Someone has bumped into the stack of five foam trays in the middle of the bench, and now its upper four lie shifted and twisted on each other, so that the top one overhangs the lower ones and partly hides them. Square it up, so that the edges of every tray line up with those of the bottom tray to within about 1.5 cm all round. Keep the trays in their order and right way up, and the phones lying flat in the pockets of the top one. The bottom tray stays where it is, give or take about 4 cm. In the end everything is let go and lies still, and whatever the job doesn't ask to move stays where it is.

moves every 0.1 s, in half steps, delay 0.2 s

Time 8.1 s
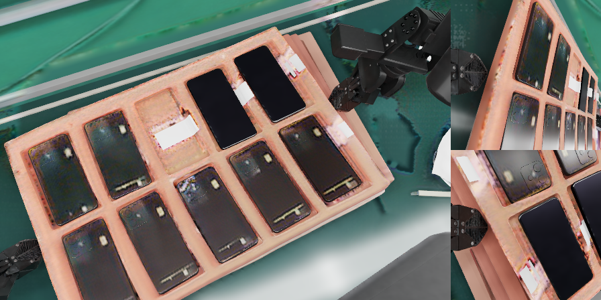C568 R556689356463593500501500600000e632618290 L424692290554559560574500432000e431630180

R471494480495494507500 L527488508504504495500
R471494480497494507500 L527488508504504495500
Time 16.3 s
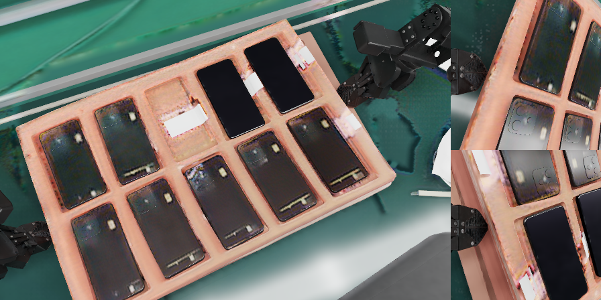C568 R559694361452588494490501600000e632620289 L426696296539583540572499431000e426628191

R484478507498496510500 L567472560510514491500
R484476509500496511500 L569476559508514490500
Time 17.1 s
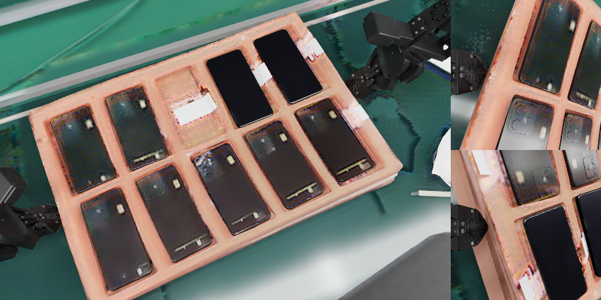C568 R564694365452588495492501600000e632619290 L429696304540583539570499429000e427630198

R512504507 L494506500
R517508511502500501500 L487510495503500499500
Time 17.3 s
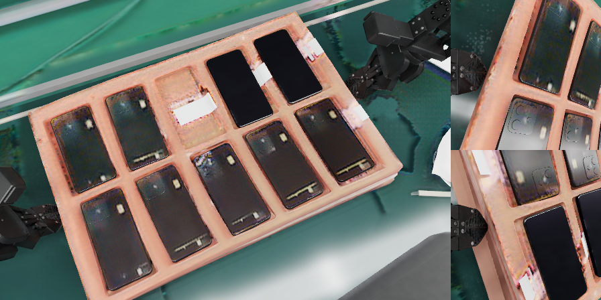C568 R564694365452587495492501600000e632619290 L429696304540583539570499429000e427630198

R518508509 L483510494
R510510506 L490514494
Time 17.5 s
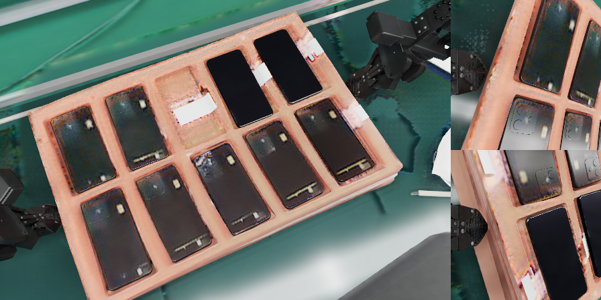C568 R565694366451587495491501600000e631619290 L429697304541582539569499428000e426630198

R506514502 L497516497
R500514500 L501516498
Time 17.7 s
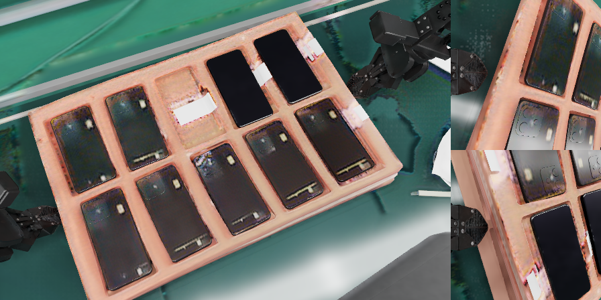C568 R567695367451587495491500600000e631619290 L427698303541582540570500428000e426630198

R498514499 L505518498
R499514502 L504518500
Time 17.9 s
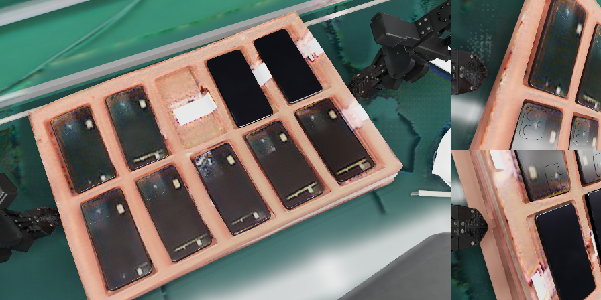C568 R567696367451587495491501600000e631620290 L426699303541582540570500428000e427630198

R499512502 L505518498
R497506501 L504510500
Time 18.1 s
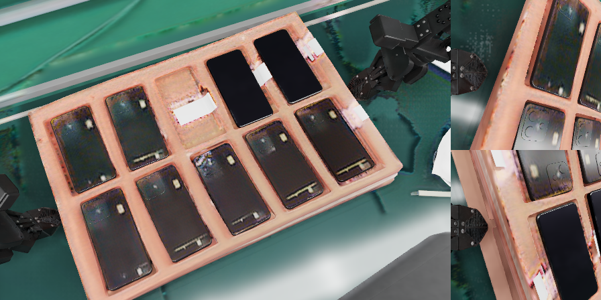C568 R567698367451587495491501600000e631620290 L426700303541582540570500428000e427630198

L504506500
L504504500
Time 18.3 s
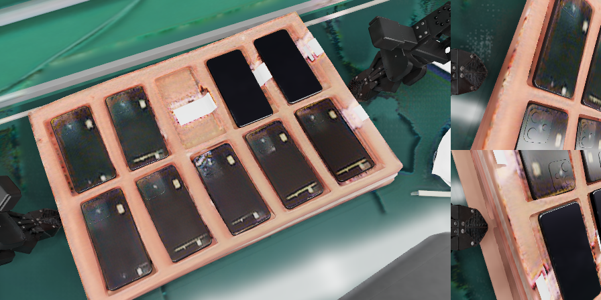C568 R567699367451587495491501600000e630621290 L426701303541582540570500428000e427630198

L503504499
L503504499
L504504500
L504502500
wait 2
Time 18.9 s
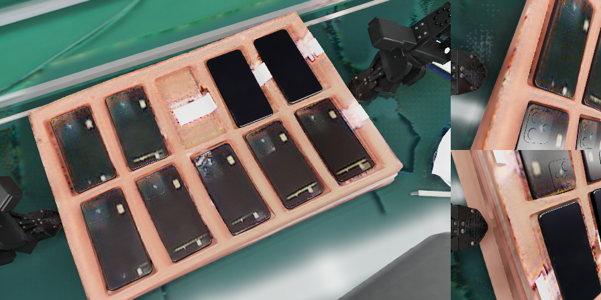C568 R567699367451587495491500600000e630621290 L427702303541582540570500428000e427631198

hold
R488502493 L514502508
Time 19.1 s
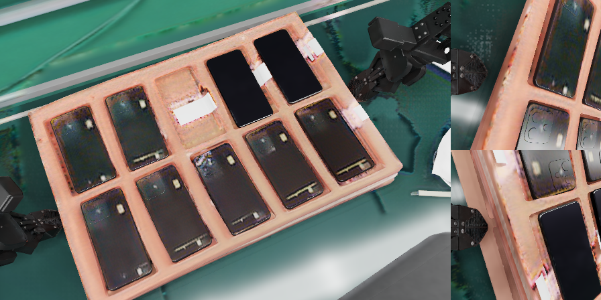C568 R567699367451587495491500600000e630621290 L427702303541582540570500428000e427631198

R475504486 L528504515
R469500481497500501500 L541496520504504495500
R467496481498498506500 L540486520507506494500
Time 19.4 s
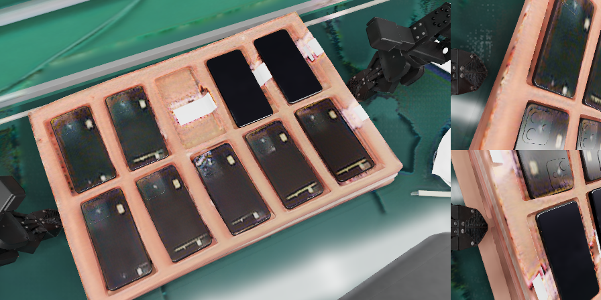C568 R565699367451587496492500600000e630621290 L428702304541582539570500429000e428631199

R466490483497494507500 L540482520507506492500
R460488480498492510500 L547476522508508490500
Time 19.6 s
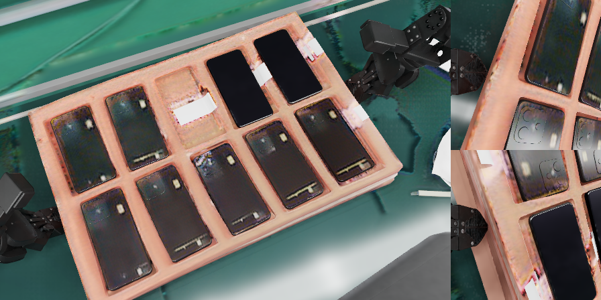C568 R564699366451587496492500600000e630622290 L430703304541582539570499428000e429632199

R458482482498492510500 L548472525508508490500
R454478480498492512500 L552466526510508491500
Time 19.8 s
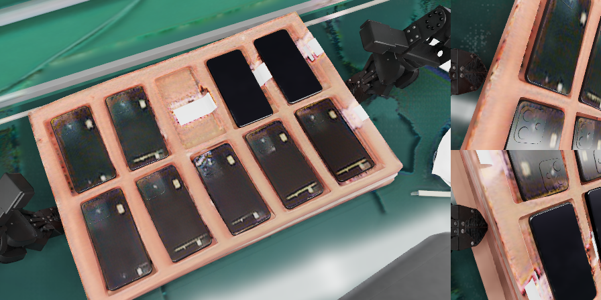C568 R564699366452587496492500600000e630622289 L430703304541582540570499428000e429632199

R454474480498492512500 L552460526510510491500
R454468480498492512500 L554452527510510491500
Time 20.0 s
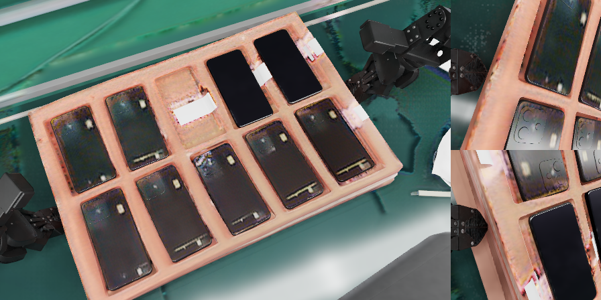C568 R564699366452587496492500600000e630622289 L430703304541582539570499429000e429632199

R468468488498494512500 L563454548510514491500
R482472495499498513500 L571456570510518491500
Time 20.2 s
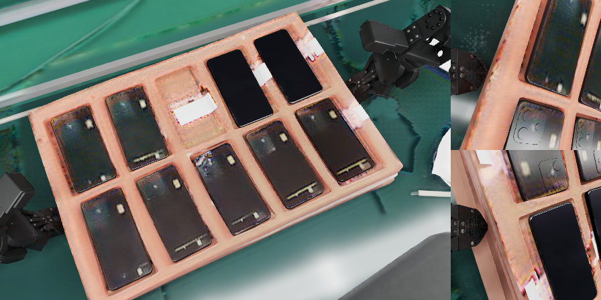C568 R564699366452587496493500600000e630622289 L430702304541582539570499429000e429632199

R494476500499500513500 L580462582511518489500
R497478501498500512500 L582464581511520489500
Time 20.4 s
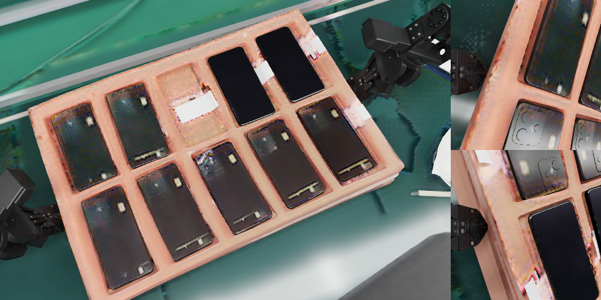C568 R565698367452588497494500600000e630621289 L431701307541583539569500428000e429632201

R481484493498496512500 L568472558511516489500
R468492488498494512500 L555480536508512490500
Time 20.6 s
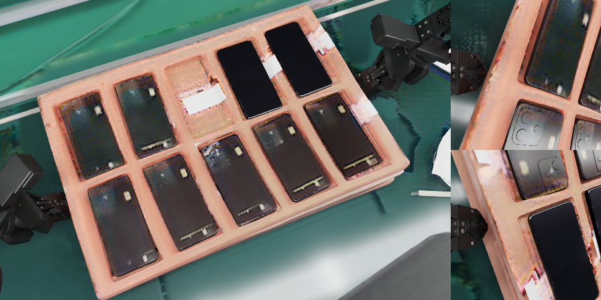C568 R569698368452588499497500600000e631621289 L433701312542583538568499426000e430633207

R475498486497494507500 L529492513505506493500
R494504493499498504500 L510496508503502499500
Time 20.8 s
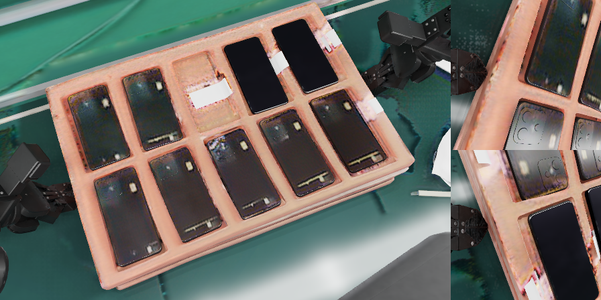C568 R572698369452588499498500600000e631621289 L435702315543582537566499425000e430633210

R510502508499498502500 L486492508
R526502523498500499500 L466492506503500499500
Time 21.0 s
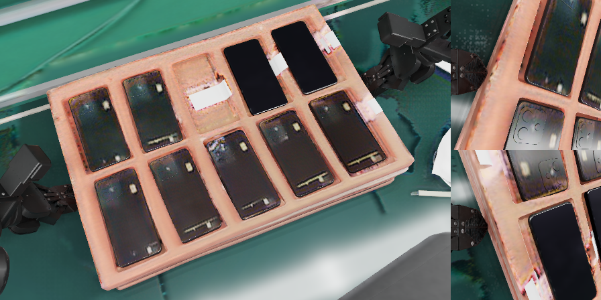C568 R572699369452587499498500600000e631621289 L435703315543582537566499425000e430633210

R545476528499502497530 L448468497502498501530
R554450527500502500530 L438448483499498502530
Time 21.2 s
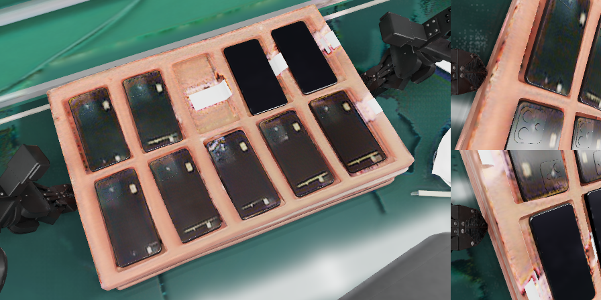C568 R572699370451587498497500600000e631620289 L434702315544582537565499424000e430633211

R555426525502502501540 L442422484501500503540
R552418520500502500540 L449408487502500501540
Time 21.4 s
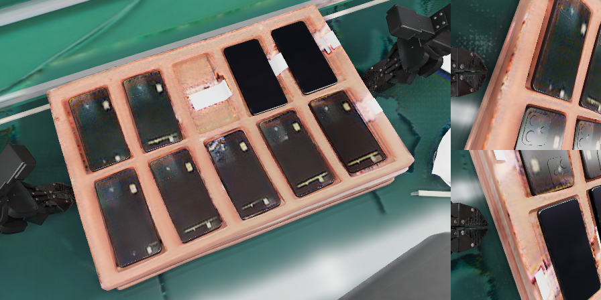C568 R576696372451587498497501600012e631619291 L429699314544582537566499424012e428631210

R541408516500500500540 L457398490502498501540
R535404514501500498540 L462394494502498501540
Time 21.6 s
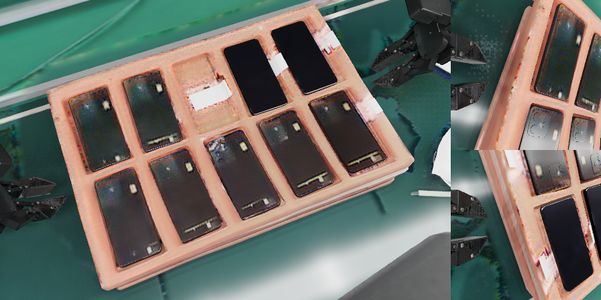C568 R582689374451587498497501600036e634615291 L424692312544582537565499424037e425628208

R526410510501500498540 L474400496502500501540
R521416508500500500539 L479408498502500501538
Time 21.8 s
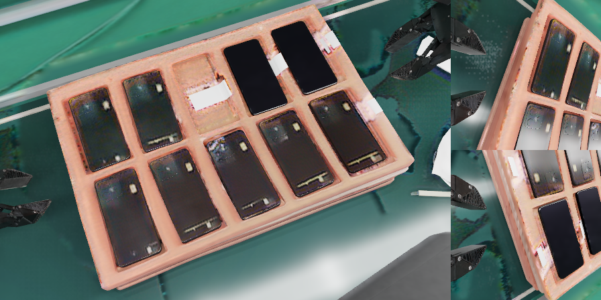C568 R585679376451587498497501600062e636611292 L420682311544582537566499425063e422625207

R511452504500500500527 L489444500502500501525
R506484502500502500515 L494476504503500503513
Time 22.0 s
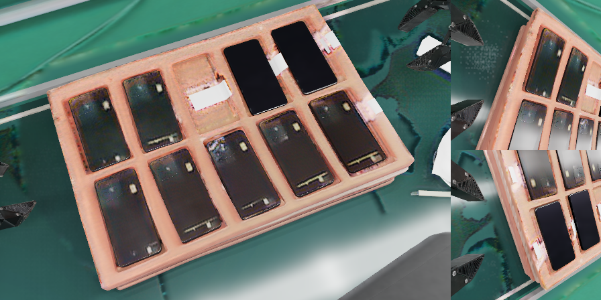C568 R588671377451587498497501600086e638607292 L418673310544582537566498425088e420622206

R501502496500500500505
hold
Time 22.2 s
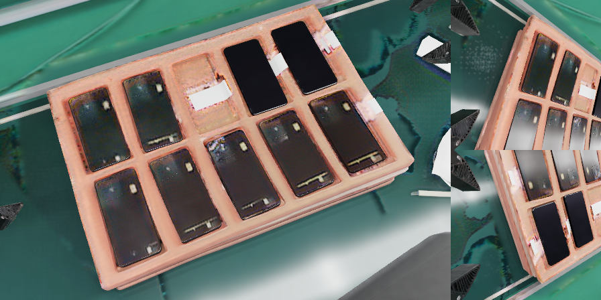C568 R589666378451587498497500600105e639605292 L417668310544582538566500425105e419620206

hold
hold
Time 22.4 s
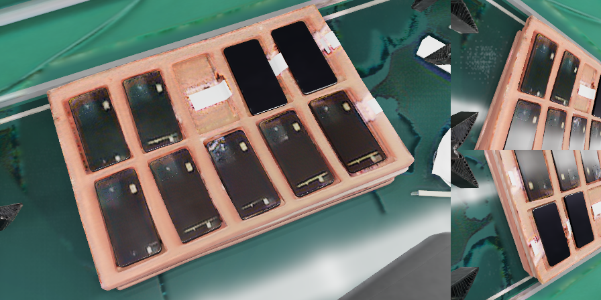C568 R589667377451587498497500600108e639605292 L417668311543582538566500425107e419620206

hold
hold
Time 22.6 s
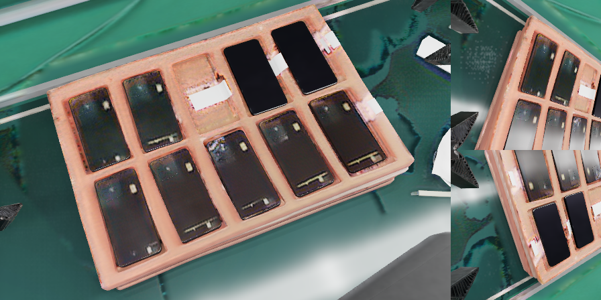C568 R589667377451587498497500600108e639605292 L417668311543582538566500425107e419620206

hold
hold
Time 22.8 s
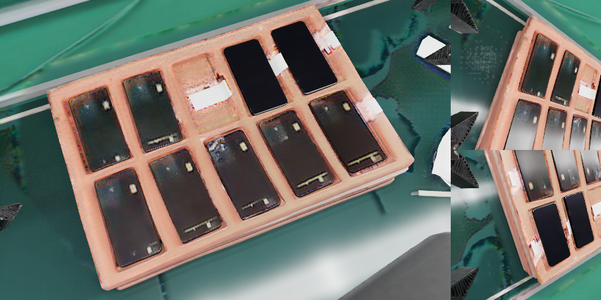C568 R589667377451587498497500600108e639605292 L417668311543582538566500425107e419620206

hold
hold
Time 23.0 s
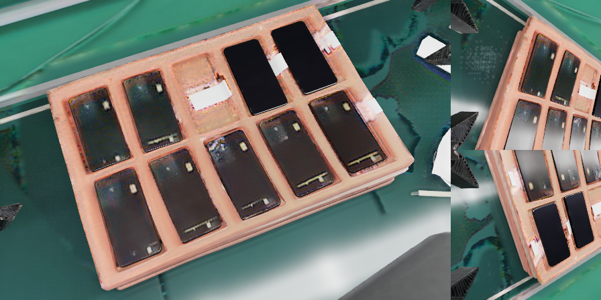C568 R589667377451587498497500600108e639605292 L417668310543582538566500425107e419620206

hold
hold
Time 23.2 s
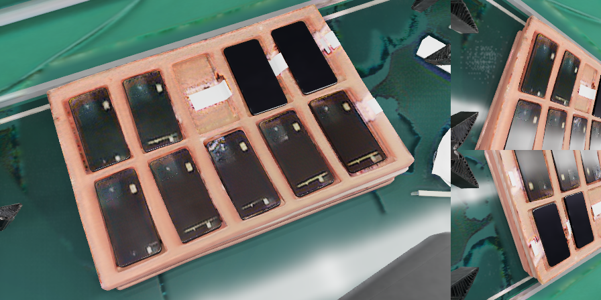C568 R589667377451587498497500600108e639605292 L417668310543582538566500425107e419620206

hold
hold
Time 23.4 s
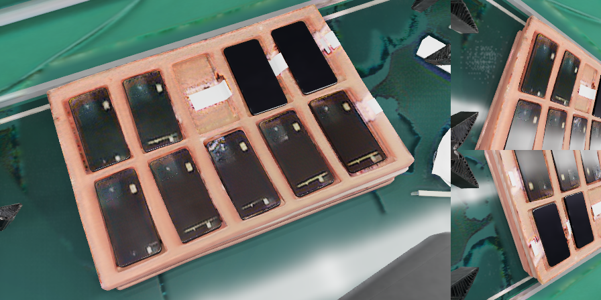C568 R589667377451587498497500600108e639605292 L417668310543582538566500425107e419620206

hold
hold
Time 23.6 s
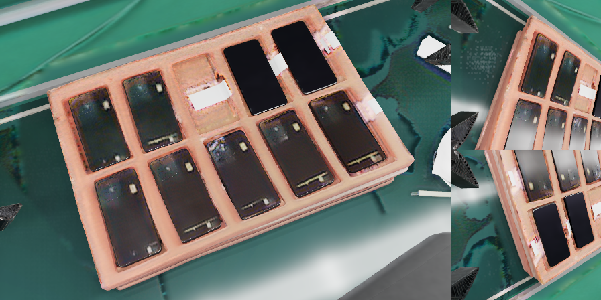C568 R589667377451587498497500600108e639605292 L417668310543582538566500425107e419620206

done
